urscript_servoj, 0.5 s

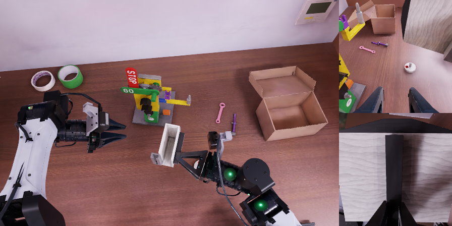R joints 25 42 19 25 -38 85, 207 -34 276, 44 90 2, 11 -3 -99, 12. L joints 4 96 83 -81 68 96, 300 118 264, 4 -93 -36, -100 -4 -1, 24. Camera -1 1 919, 47 -3 -88, -9 -100 -2
servoj([0.4306, 0.7364, 0.3302, 0.4330, -0.6718, 1.4770]) # right
rq_move(223) # right
servoj([0.0646, 1.6832, 1.4474, -1.4219, 1.1892, 1.6710]) # left
rq_move(189) # left

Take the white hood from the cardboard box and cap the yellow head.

servoj([0.5271, 0.8507, 0.4320, 0.5462, -0.1718, 1.0511]) # right
rq_move(255) # right
servoj([0.1145, 1.9199, 1.9473, -1.1262, 1.2667, 1.0815]) # left
rq_move(188) # left
